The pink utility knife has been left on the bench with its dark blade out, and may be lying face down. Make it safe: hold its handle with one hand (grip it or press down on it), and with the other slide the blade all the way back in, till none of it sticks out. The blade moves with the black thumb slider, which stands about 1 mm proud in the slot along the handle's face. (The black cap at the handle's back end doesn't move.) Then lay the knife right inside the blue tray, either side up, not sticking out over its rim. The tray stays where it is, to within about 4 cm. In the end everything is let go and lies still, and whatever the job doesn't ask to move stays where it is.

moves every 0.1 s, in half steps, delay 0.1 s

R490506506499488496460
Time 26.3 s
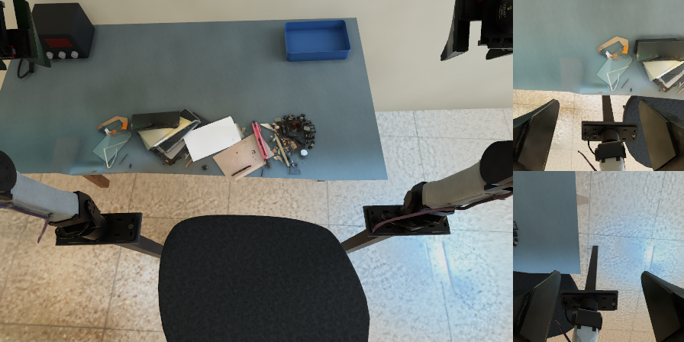C569 R604620363498588547600501502087 L380621361497588547600500506087

R483514511498478491460
R462528523496454483474
R449540530491436476500
R435552537491418467500
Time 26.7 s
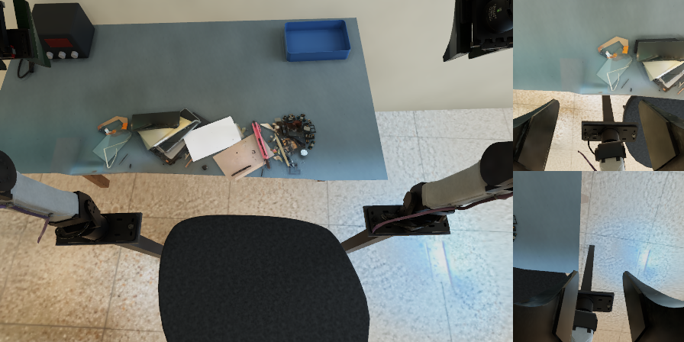C569 R600622365495589546599498515047 L380621361497588547600500506087

R430556540494408462500
R427556535496406460500
R427552533498406461500
R420552528500402461500
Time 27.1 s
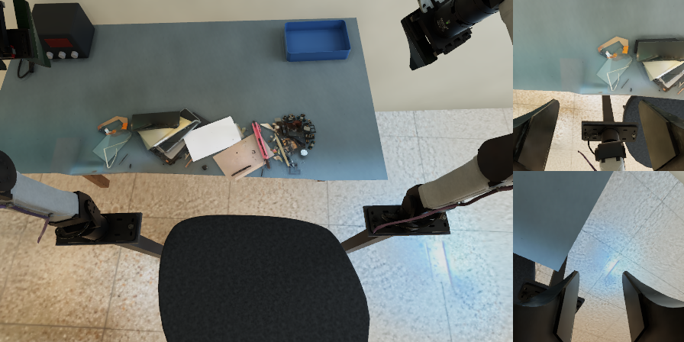C569 R585631369488592537580487558046 L380621361497588547600500506087

R415556523501398459500
R407558515503394460500
R402558509505392458500
R398558500505392460500
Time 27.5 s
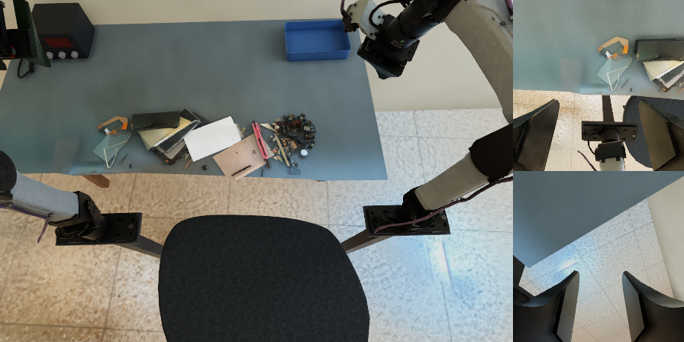C569 R569640371486594530537477590046 L380621361497588547600500506087

R395560496507390460500
R395560485507390460500
R395562475508390461500
R395562463508388461500
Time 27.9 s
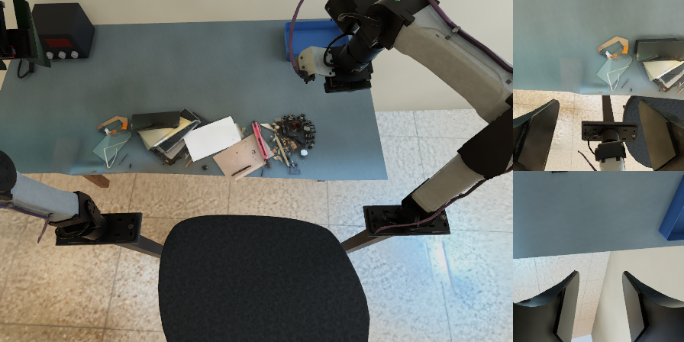C569 R549650368487596523478474594046 L380621361497588547600500506087

R395562455510388461500
R400562443510388463500
R401564436510388463500
R411562430512392464500
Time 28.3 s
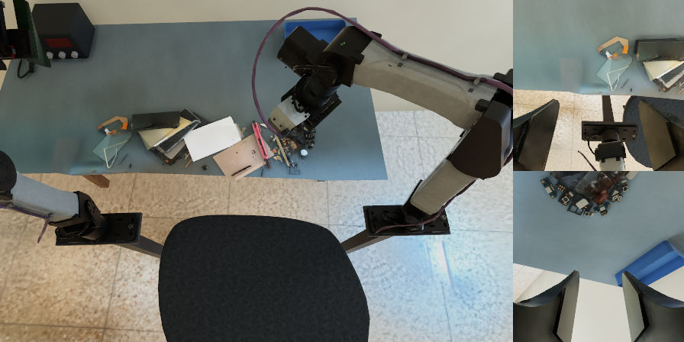C569 R531660357490597520427479565046 L380621361497588547600500506087

R418562427512396466500
R428564425511402468500
R434568426511406468500
R447572441510424473500
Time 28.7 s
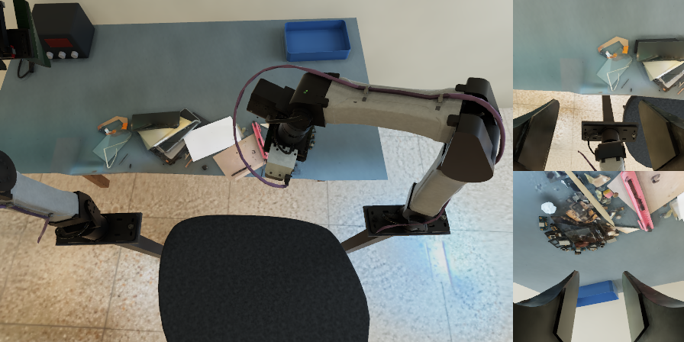C569 R515669343492598519402489517046 L380621361497588547600500506087

R458574458509440477500
R475564484510462484500
R486552499509476488500
R495532503506486491500
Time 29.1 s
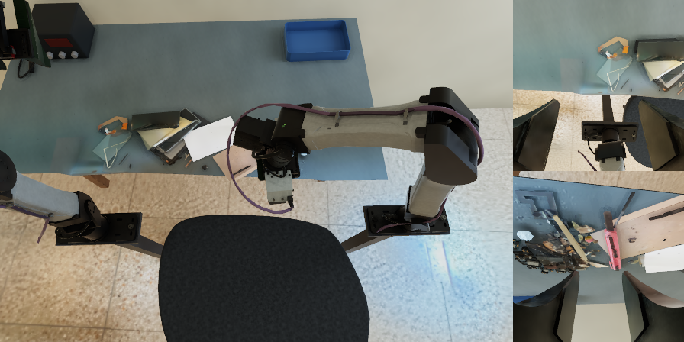C569 R508680336494598520401496489046 L380621361497588547600500506087

R503518503506492491500
R508510500504494491500
R513510499504494489500
R515510497503494488500
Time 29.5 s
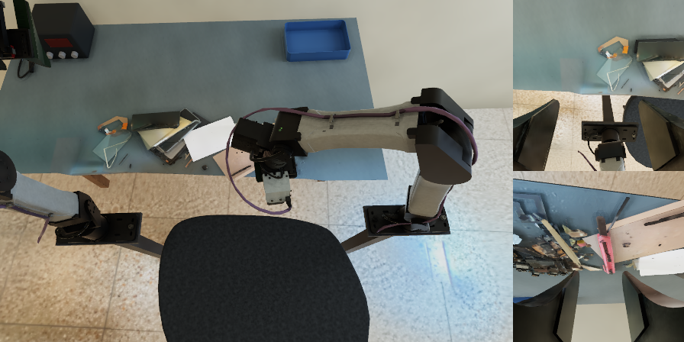C569 R506682337492597521401495487046 L380621361497588547600500506087

R515510497503494488500
R515510497502496490500
R515510497500498490500
R515506499500500492500
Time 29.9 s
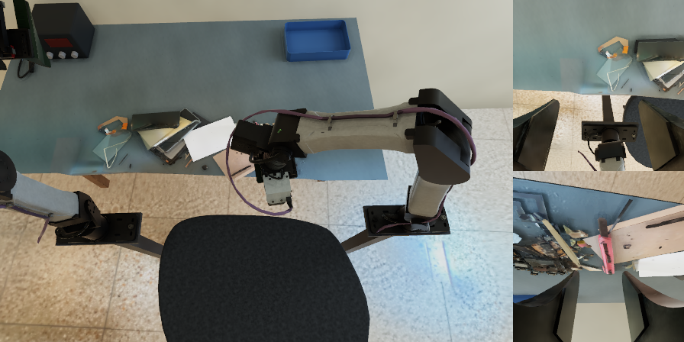C569 R506682337494597522401497484046 L380621361497588547600500506087

R511504498
R509500498
R504498499
hold
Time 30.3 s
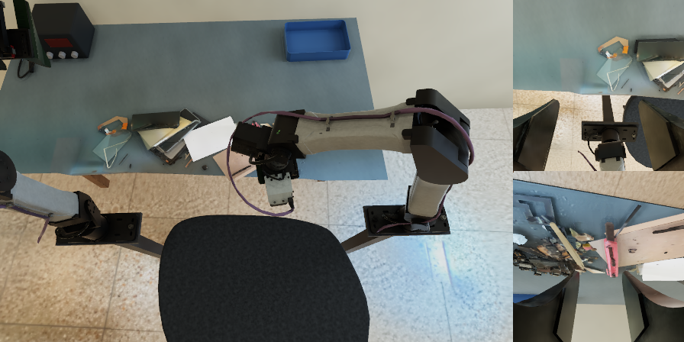C569 R507683337497597522401500484046 L380621361497588547600500506087

hold
hold
R496498501
R496498501
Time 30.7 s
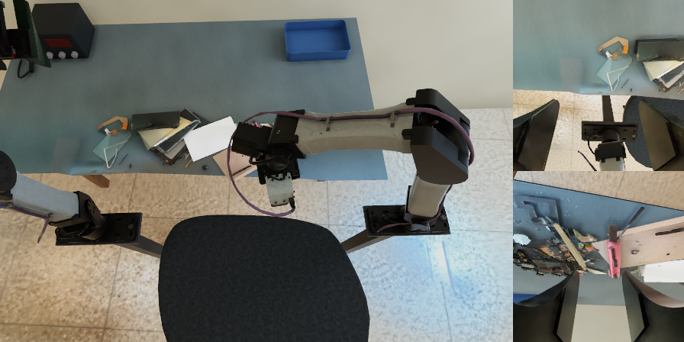C569 R508683337498598522401501484046 L380621361497588547600500506087

R496496501
R496496501
R496498501
R496498501
R489508504501500506500
R482518508504502509500
R473532511505502513500
R473542513506502518500
R477544511508502518500
R479534510507502516500
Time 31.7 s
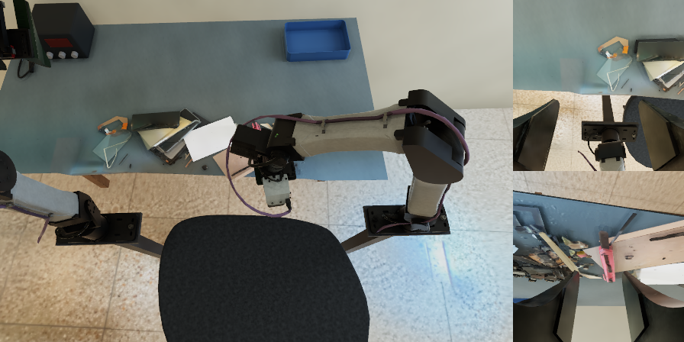C569 R506687337494597523401498484046 L380621361497588547600500506087

R480526508505502513500
R484522507504502509500
R493524503503502507500
R498528502
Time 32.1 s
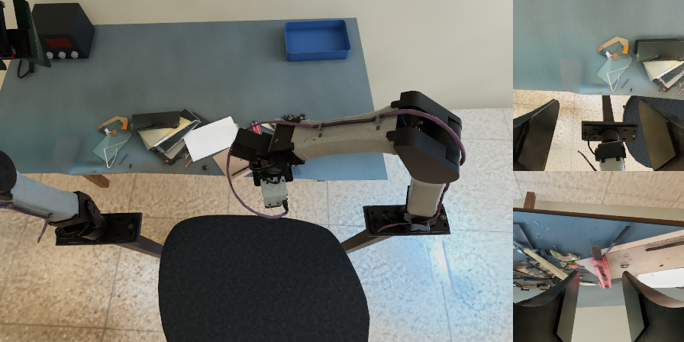C569 R504691338490596525401494484046 L380621361497588547600500506087

R500522500
R500522500495502493500
R502522498490502481500
R502518498490502481500
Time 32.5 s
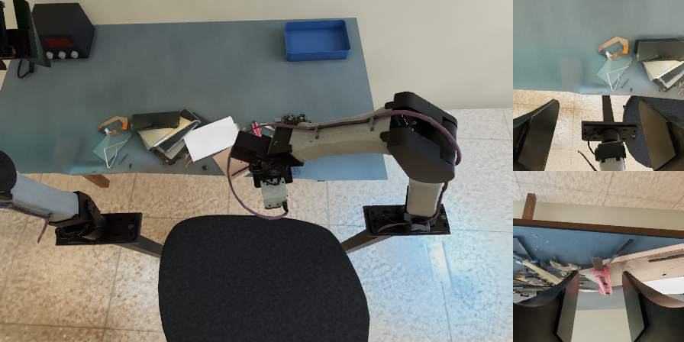C569 R504693338492597524401496484046 L380621361497588547600500506087

R507514495490502488500
R516514491491502492500
R516514491491502494500
R516514491491502494500
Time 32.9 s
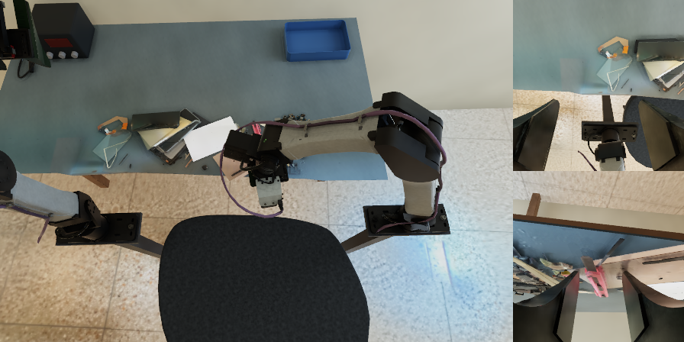C569 R502694339496597524401500484046 L380621361497588547600500506087

R516512491493502494500
R516512491493502494500
R514512491493502494500
R514512491493502494500
R514512491493502494500
R512512490495502495500
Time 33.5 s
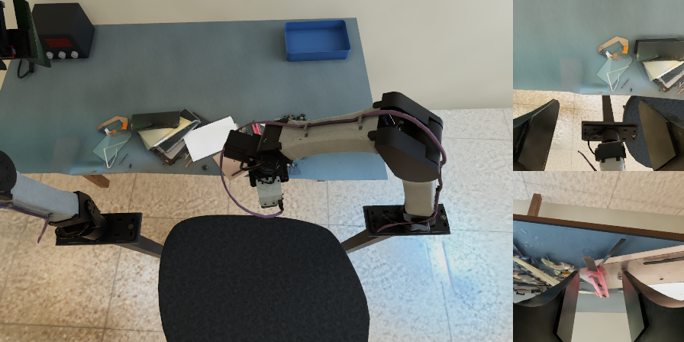C569 R502694339496597523401500485046 L380621361497588547600500506087

R512512492495500495500
R512512492495500495500
R512510492495500495500
R510510492495500495500
R510510492495500495500
R510510494495500495500
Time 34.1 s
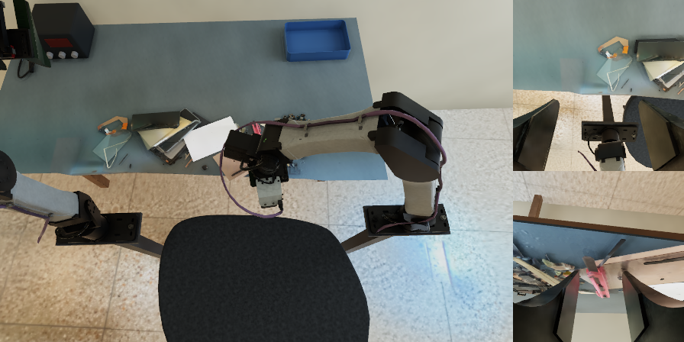C569 R502694339497597523401500485046 L380621361497588547600500506087

R510510494
R510510494
R510510494
R510510494
R510510494
R510510494
R510510494497498497460
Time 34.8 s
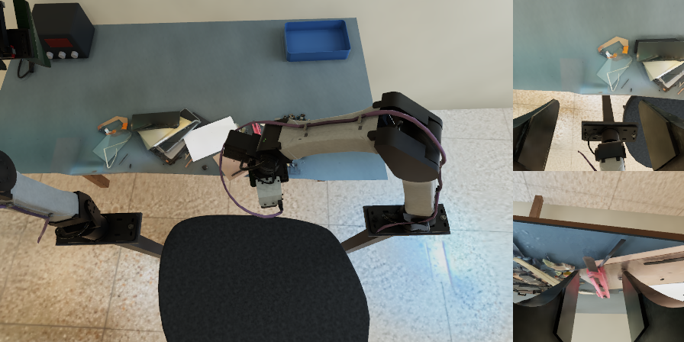C569 R503694338497597523401500485046 L380621361497588547600500506087

R510510494497498497460
R513510497497500495470
R515510499499500494485
R513510499499500496485
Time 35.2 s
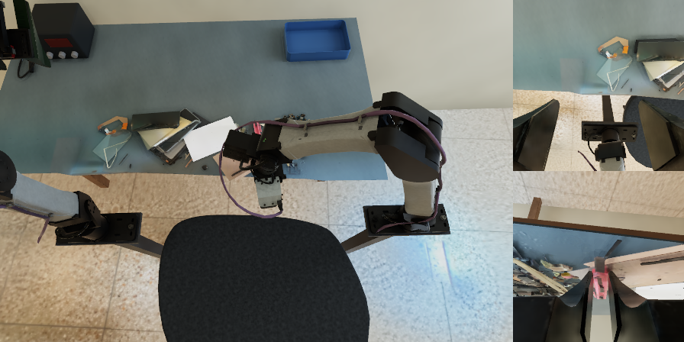C569 R502694338496598521401499485016 L380621361497588547600500506087

R513510499499500496485
R513510499
R513510499
R513510499
R513510499
R513510499
R513510499
R513510499
R513510499
R513510499
R513510499
R513510499
R513510499
R513510499
R509492498
R504474499
R504444501501502496490
R497416503502504500490
R484396519508520510490
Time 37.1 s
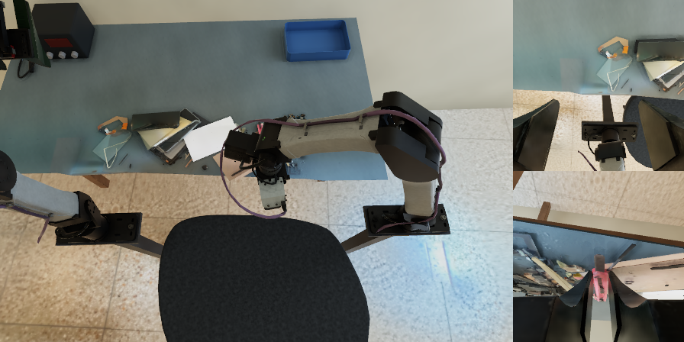C569 R506693336504598517401507485016 L380621361497588547600500506087

R468380534516536520490
R471390551524564524490
R483410560526588522490
R498436567527608518490
